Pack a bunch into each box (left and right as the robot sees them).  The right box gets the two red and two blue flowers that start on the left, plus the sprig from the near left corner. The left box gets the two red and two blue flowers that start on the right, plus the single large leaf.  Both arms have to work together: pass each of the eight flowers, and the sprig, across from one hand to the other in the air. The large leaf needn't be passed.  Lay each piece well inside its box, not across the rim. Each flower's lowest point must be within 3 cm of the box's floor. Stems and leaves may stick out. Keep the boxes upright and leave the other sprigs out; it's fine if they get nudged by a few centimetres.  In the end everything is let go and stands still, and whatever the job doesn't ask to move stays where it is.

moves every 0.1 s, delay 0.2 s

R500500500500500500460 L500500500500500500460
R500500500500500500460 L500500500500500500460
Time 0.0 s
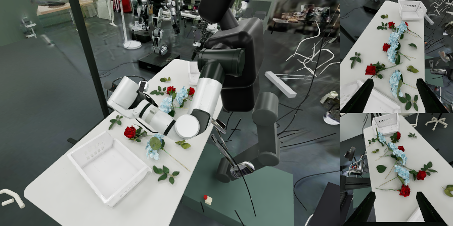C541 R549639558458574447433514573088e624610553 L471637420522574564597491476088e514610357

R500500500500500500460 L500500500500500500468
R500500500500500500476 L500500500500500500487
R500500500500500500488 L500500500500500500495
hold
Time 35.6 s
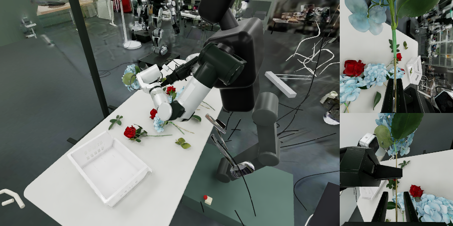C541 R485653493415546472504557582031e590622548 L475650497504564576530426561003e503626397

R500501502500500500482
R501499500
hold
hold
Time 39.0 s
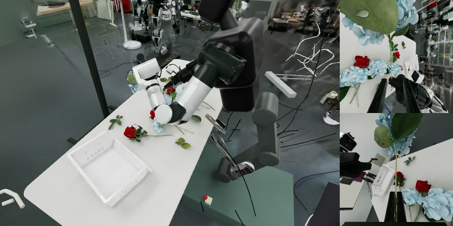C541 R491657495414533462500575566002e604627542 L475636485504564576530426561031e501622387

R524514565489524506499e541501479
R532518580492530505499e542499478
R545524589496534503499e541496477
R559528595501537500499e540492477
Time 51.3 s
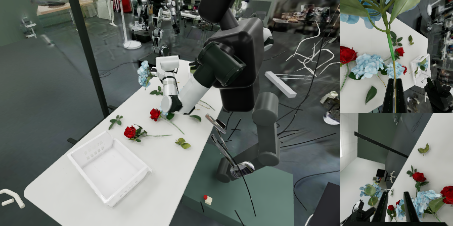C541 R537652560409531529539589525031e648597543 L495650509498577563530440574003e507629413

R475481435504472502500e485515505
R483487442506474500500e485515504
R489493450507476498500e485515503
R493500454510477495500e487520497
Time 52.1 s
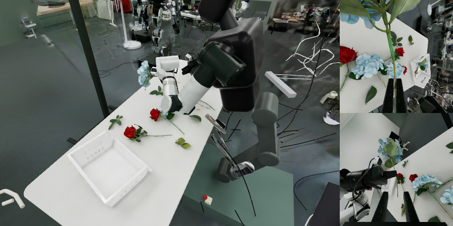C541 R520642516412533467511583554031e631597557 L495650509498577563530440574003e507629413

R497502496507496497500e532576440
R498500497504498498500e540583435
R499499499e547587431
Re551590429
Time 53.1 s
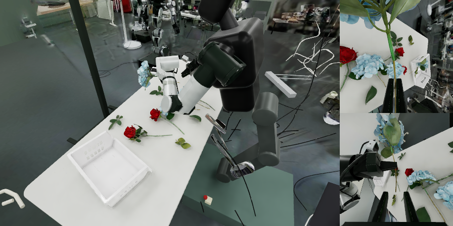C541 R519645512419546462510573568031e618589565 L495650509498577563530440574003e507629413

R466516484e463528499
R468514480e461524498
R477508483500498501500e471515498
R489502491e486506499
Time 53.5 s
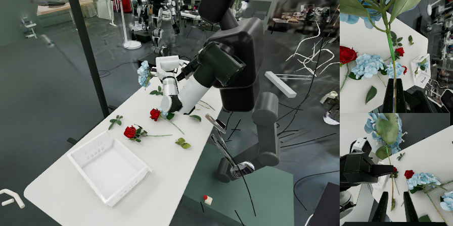C541 R511651510419546464512573567031e610595565 L495650509498577563530440574003e507629413

R496499497
hold
hold
hold
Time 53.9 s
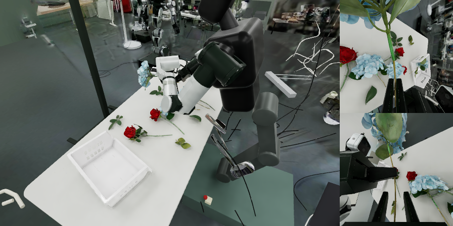C541 R506653506419546462510573567031e603599565 L495650509498577563530440574003e507629413

R499500499500500500468
R500500500500500500468
R500500500500500500482
hold
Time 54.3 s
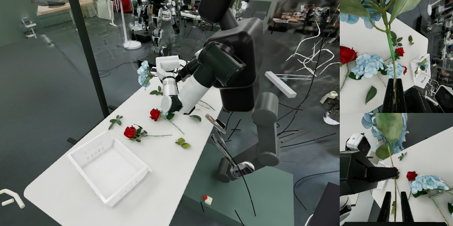C541 R506653506419546462510573567011e603599565 L495650509498577563530440574003e507629413

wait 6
L500499499500500500530
L500497498500500500530
L500487491500500500522
L501476486500500500505
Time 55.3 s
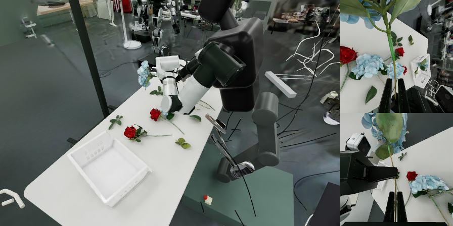C541 R506653506419546462510573567004e603599565 L495650509498577563530440574019e506629413

L500463479
L501454473
L499469483e484489491
L499489496e491493493
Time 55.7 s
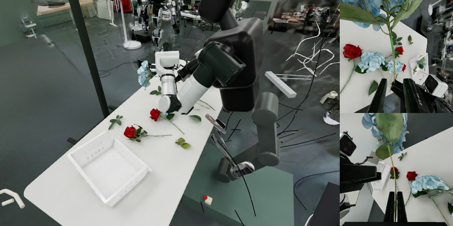C541 R506653506419546462510573567004e603599565 L495639501498578563529440575032e504627411

hold
hold
hold
hold
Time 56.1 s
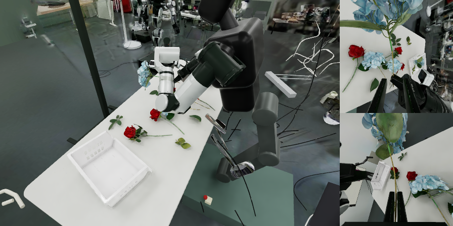C541 R506653506419546462510573567004e603599565 L495634499498577563529440575032e500624409

R500501501500501500497e500500500
R498504506500504499497e502503498
R497509513500507499497e506508496
R497513521499511500497e510512493
R499518529498515500497e514515491
R501522536498519500497e518518488
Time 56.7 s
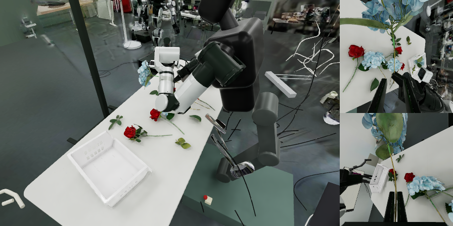C541 R505655509417546468515573566004e604601564 L495634499498577563529440574032e500624409

R505525544499523500497e522520484
R512526550499525500497e526520481
R520528555498527500497e529519478
R530529561499529501497e532518475
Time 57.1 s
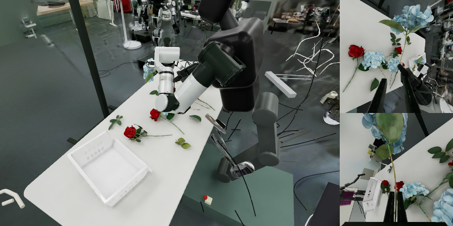C541 R505663526411545492533575558004e612608559 L495634499498577563529440574032e500624409

R542529564501531502497e535516472
R555527564502532502497e537512469
R566524561504531502497e538508467
R576520558506529503497e538504466
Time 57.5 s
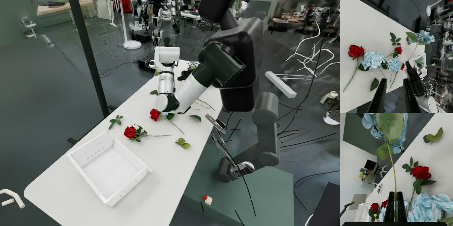C541 R518673551414542530551576540004e624614549 L495634499498577563529440574032e500624409

R584514551507527503497e537500465
R590508543508525501497e536496464
R591502534510522501497e533492465
R588497526510519501497e529490466
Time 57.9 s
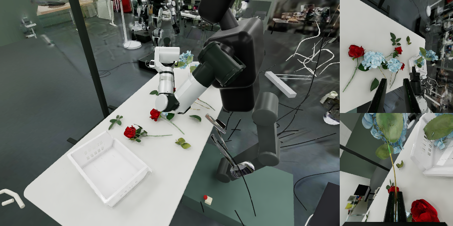C541 R548679574432533565560576524004e639616535 L495634499498577563529440574032e500624409

R582494518510515500497e526488468
R574490512510512499497e522488471
R564489506508509499497e518487475
R551489502507507499497e514488480
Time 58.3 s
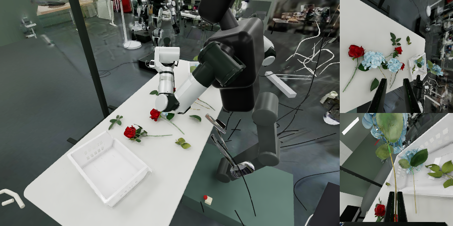C541 R581677585450520584564575520004e650612523 L495634499498577563529440574032e500624409

R537491500505505499497e510491486
R521494499503502500497e506494491
R509497499e503497496
R502499500
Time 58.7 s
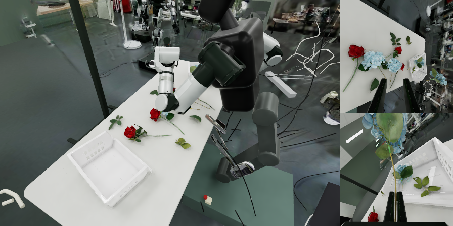C541 R599673586457514589566572521004e655609516 L495634499498577563529440574032e500624409

hold
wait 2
R499510500496499501497e499500504
R497537500485497502497e494503515
R497563501474497502497e488505528
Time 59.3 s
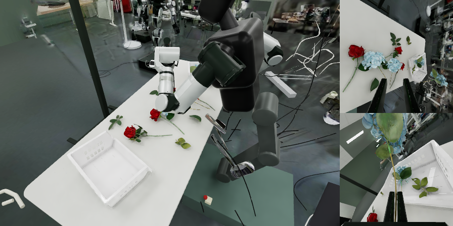C541 R601674586458514590566572520004e655608516 L495634499498577563529440574032e500624409

R502568504470499501497e484505535
R507556508474500501497e484503533
R507533509485501500497e488502523
R502512506495500499497e494501510
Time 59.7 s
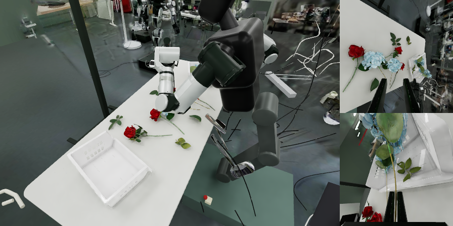C541 R602698586456544578563577493004e651610525 L495634499498577563529440574032e500624409

R498502501
hold
hold
hold
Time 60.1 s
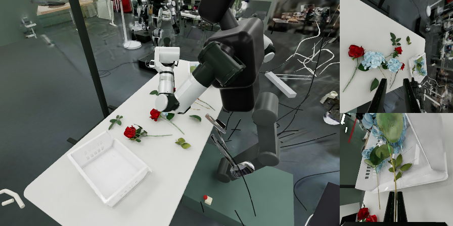C541 R604703588457551574564575485004e649610529 L495634499498577563529440574032e500624409

hold
R499498500500500500529
R500497499500500500529
R506488492500500500521
R510479486
R509465490
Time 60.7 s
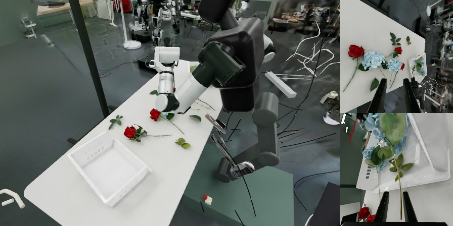C541 R603702587456551574564576486029e650608529 L495634499498577563529440574032e500624409

R505455496
R503450500
R503451499
R503450499
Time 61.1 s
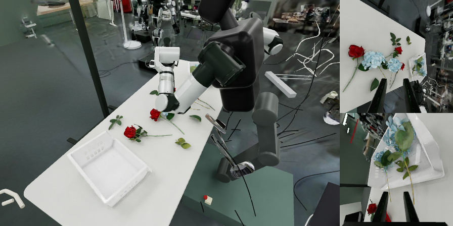C541 R605687584456550574563576486031e656595530 L495634499498577563529440574032e500624409

R503450499
R503472498
R503493498
R503501499
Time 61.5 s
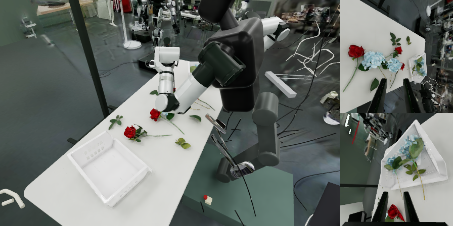C541 R605668584456550575563576486031e659578534 L495634499498577563529440574032e500624409

hold
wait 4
L494516493497497499500e503503493
L479557472486487497500e510508479
L467606438473476496500e518513463
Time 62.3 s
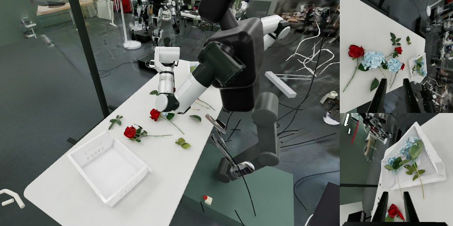C541 R606667584456551574564576486031e659576534 L495634499497578563529440575032e501625408

L471634403464472496500e526514452
L488585432476483497500e518508469
L498575423476486499500e518505471
L498578405473485502500e521503467
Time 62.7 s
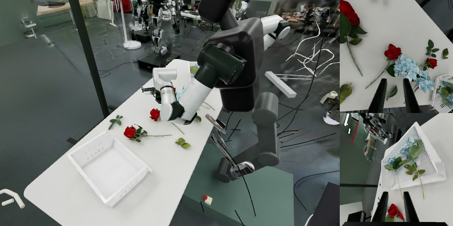C541 R606667584456551574564576486031e659576534 L484672474486594530501470595032e507629395

L507568410475489499500e519502470
L505526462490496500500e508500488
L501506492
L501502498
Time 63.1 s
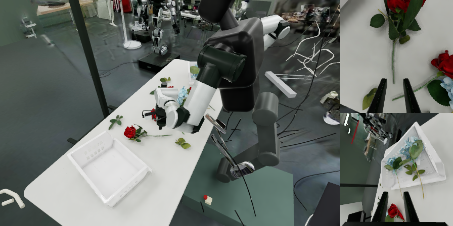C541 R606667584456551574564576486031e659576534 L484697444483599499486499599032e514630385

L501502498
L501502498
L501502498
L500501498
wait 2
L499506500e500501502
L496521501e501503506
L493536501e503505511
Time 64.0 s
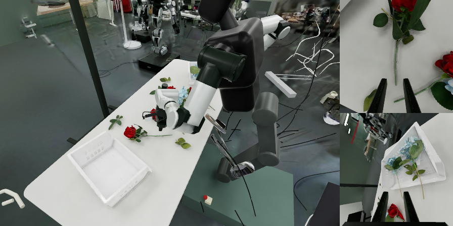C541 R606667584457551574564576486031e659576534 L484698443483598498485500599032e514630385

L492543499e503506513
L494539497e503505512
L497526497e502503509
L498510500e500501504
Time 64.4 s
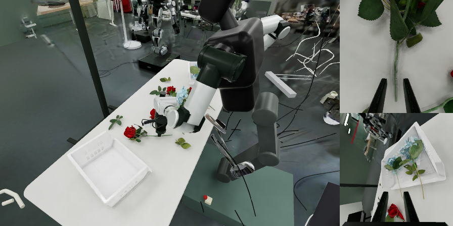C541 R606667584457551574564576486031e659576534 L482713443483598498485500599032e515631388

L499501502
L499499503
L499499503
L499499503
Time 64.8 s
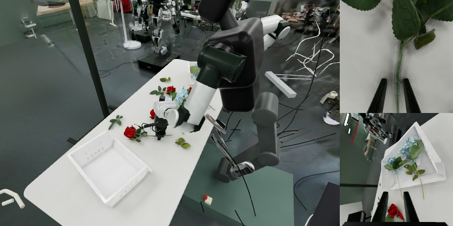C541 R606667584457551574564576486031e659576534 L481717442483598497485500599032e516632389

L499499502
hold
L500500501
L500501501
hold
L500502500
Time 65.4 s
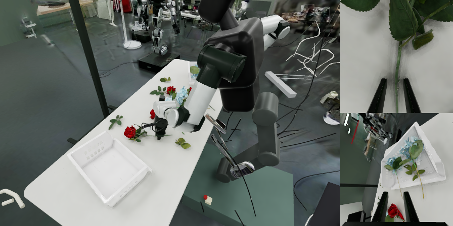C541 R606667584457551574564576486031e659576534 L481717442483598497485500599032e516632390

L500502500
L500502500
hold
L500502500
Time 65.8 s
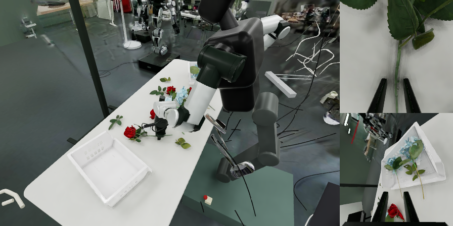C541 R606667584457551574564576486031e659576534 L481718442483598497485500599032e516632390

L500502500
L500502500
L500500500
hold
